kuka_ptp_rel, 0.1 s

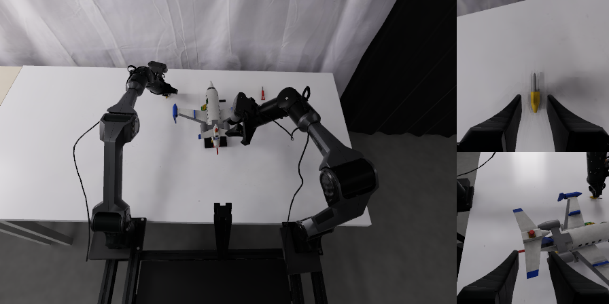R joints 12 90 -69 48 61 -82, 285 -45 240, 9 71 -70, 99 -13 0, 38. L joints -4 147 -127 -14 46 22, 612 246 38, 47 -16 -87, -29 -96 2, 31. Camera -191 -29 918, 49 -1 -87, 2 -100 2

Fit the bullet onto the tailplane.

R: GRIP(39.4)
L: PTP_REL {A1 -0.01, A2 0.55, A3 -0.47, A4 -0.01, A5 -0.09, A6 0.02}
L: GRIP(30.6)
